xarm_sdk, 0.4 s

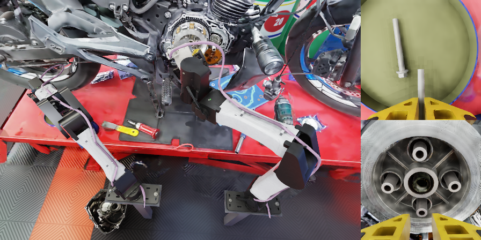R 365 37 400, 100 0 -2, 1 -86 51, 17. L 321 627 39, 22 25 -94, 79 -62 1, 4. Camera -197 41 856, 55 3 -84, 8 -100 1
right.set_servo_cartesian([364.5, 36.5, 399.9, 92.2, -59.2, 88.2])
right.set_gripper_position(155)
left.set_servo_cartesian([321.2, 627.1, 38.8, 179.2, -19.4, 52.0])
left.set_gripper_position(38)

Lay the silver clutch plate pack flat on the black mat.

right.set_servo_cartesian([364.5, 36.3, 399.9, 92.1, -59.2, 88.2])
right.set_gripper_position(147)
left.set_servo_cartesian([339.8, 645.1, 76.8, 179.9, -27.0, 52.1])
left.set_gripper_position(0)
